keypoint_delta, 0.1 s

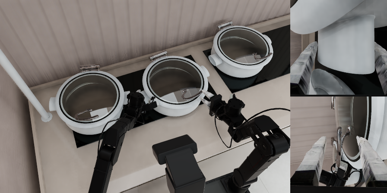R 277 940 598, -50 23 84, 11 97 -20, 48. L -18 1055 658, 20 53 82, 29 77 -57, 76. Camera 1120, 0 84 54, 100 0 0

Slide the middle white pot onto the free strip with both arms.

R538514562497503502504524489 L501485510506513479497519497
